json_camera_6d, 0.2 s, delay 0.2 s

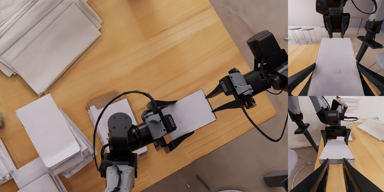R 175 17 1164, -84 45 31, -40 -89 20, 35. L 96 58 1196, 90 -36 25, 41 89 -20, 86. Camera 1264, 0 -20 -98
{"right": {"position": [0.175, 0.017, 1.164], "rotation": [-0.364, -0.043, -0.930, -0.405, -0.892, 0.200], "gripper": 0.035}, "left": {"position": [0.096, 0.058, 1.196], "rotation": [0.150, -0.285, -0.947, 0.412, 0.889, -0.202], "gripper": 0.086}}

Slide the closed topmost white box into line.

{"right": {"position": [0.194, 0.000, 1.160], "rotation": [-0.365, -0.046, -0.930, -0.403, -0.893, 0.202], "gripper": 0.047}, "left": {"position": [0.095, 0.057, 1.196], "rotation": [0.150, -0.285, -0.947, 0.412, 0.889, -0.202], "gripper": 0.083}}
